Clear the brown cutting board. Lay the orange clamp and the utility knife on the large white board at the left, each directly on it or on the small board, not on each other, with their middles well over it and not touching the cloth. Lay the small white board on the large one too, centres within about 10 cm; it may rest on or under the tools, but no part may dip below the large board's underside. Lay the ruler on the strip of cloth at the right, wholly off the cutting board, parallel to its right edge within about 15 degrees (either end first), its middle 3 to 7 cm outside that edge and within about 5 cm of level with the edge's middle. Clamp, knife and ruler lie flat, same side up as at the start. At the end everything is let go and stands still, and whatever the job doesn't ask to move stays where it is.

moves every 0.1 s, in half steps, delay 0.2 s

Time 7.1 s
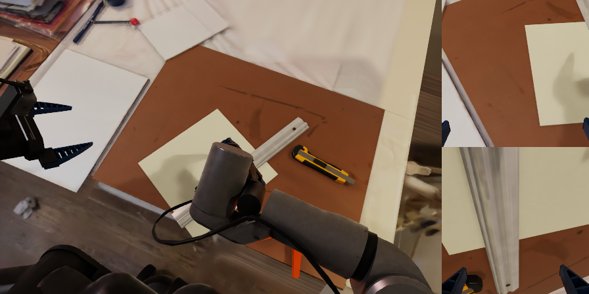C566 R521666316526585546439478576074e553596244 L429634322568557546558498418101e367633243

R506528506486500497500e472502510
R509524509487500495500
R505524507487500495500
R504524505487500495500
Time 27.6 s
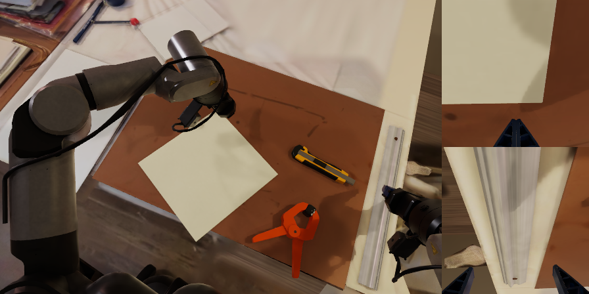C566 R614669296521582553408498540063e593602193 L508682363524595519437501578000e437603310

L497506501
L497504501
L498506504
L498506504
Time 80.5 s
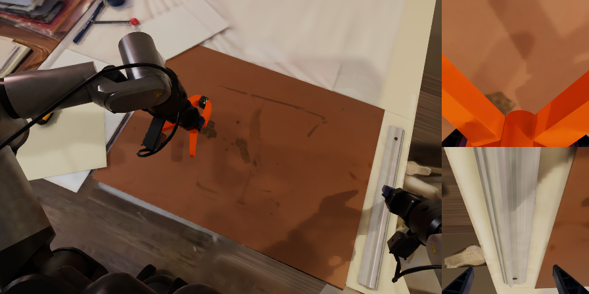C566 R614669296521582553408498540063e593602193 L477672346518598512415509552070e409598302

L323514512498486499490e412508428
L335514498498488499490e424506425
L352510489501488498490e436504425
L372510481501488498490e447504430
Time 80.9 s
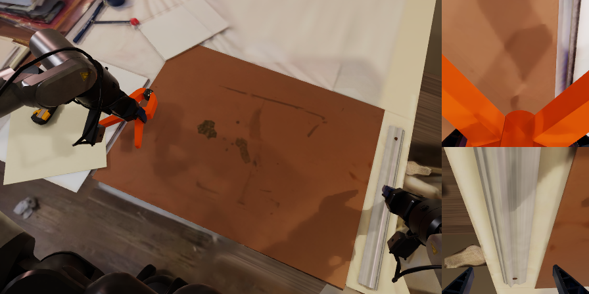C566 R614669296521582553408498540063e593602193 L440674351518598513411510545070e388599288

L392508476501490498490e461504438
L417506478501492498490e470502450
L438506480e481502463
L465504488e491502479
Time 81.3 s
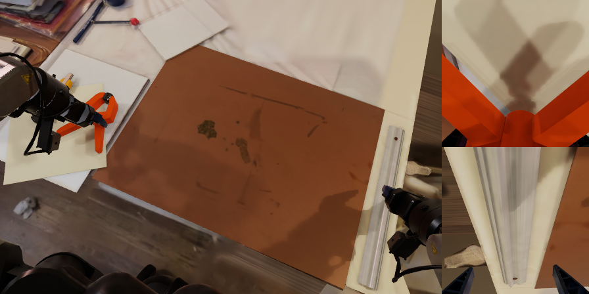C566 R614669296521582553408498540063e593602193 L414676347518597515409511539071e378600275

L486502497e497500494
hold
hold
hold
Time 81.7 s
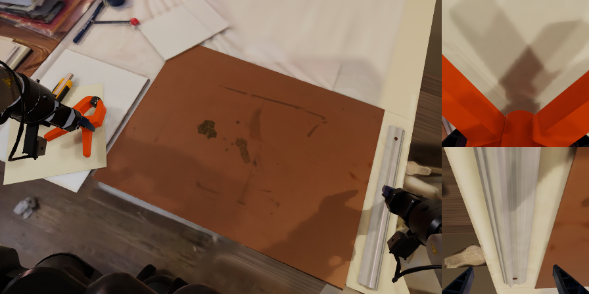C566 R614669296521582553408498540063e593602193 L408676345518597515408511538071e376600271

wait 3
L500504500
L500506500
L501508498
L501510498
L501510498
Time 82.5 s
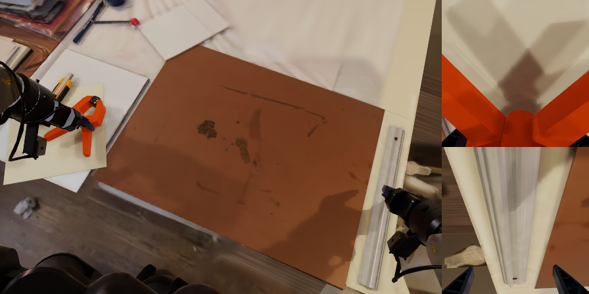C566 R614669296521582553408498540063e593602193 L408677345518597516408511537071e376600271

L501510498
L502510496
L502510496e504488500
L501510498e506488501
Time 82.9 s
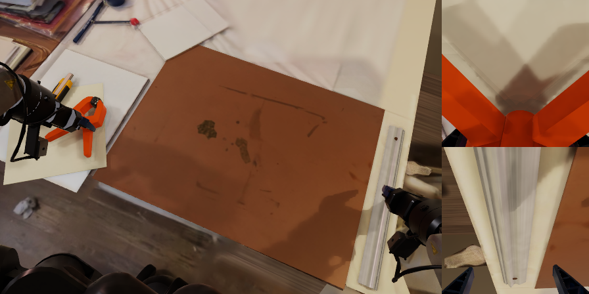C566 R614669296521582553408498540063e593602193 L408678346518597516408511537071e376600271

L499508497
L501504498
hold
hold
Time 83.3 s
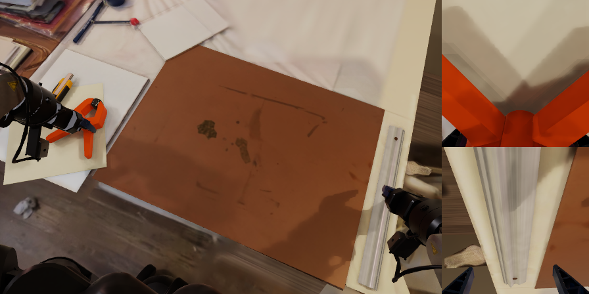C566 R614669296521582553408498540063e593602193 L408680345518597516408511537071e377599271

hold
L501500498500500500528
L501500498500500500528
L500500500500500500523
L498500499500498500505
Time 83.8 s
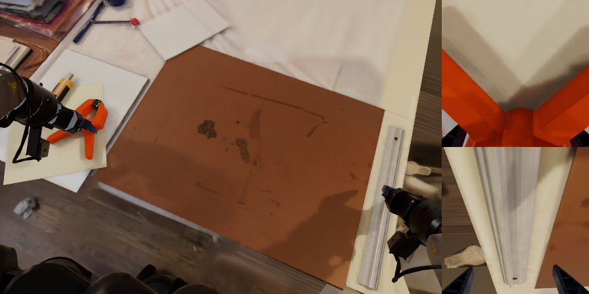C566 R614669296521582553408498540063e593602193 L408680345518597515408511538084e377599271

hold
hold
hold
L496488498
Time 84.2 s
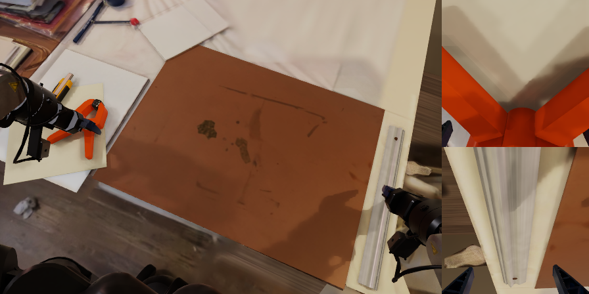C566 R614669296521582553408498540063e593602193 L408680345518597515408511537098e377599271

L495476497
L493472496
L492470498
L496478500
L498478499
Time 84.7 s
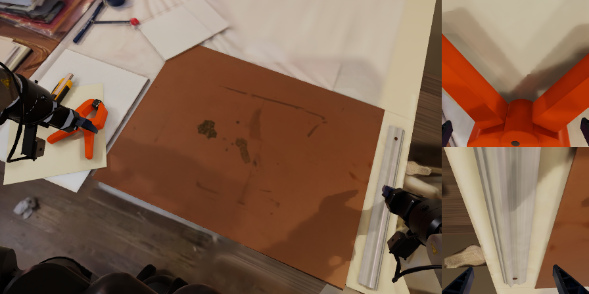C566 R614669296521582553408498540063e593602193 L407675344518597515408511537098e376598270

L496474498
L496470500
L496470498
L496470498
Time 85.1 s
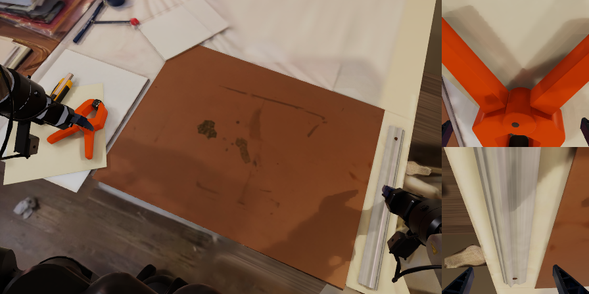C566 R614669296521582553408498540063e593602193 L406671344518597515408511537098e376598269

L497472501
L497472501
L498470499e506484497
L498470499e506482497
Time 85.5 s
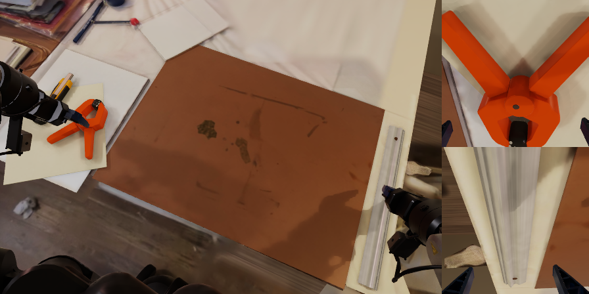C566 R614669296521582553408498540063e593602193 L406665343518597515408511537098e376598268

L494480499
L496492498
hold
hold
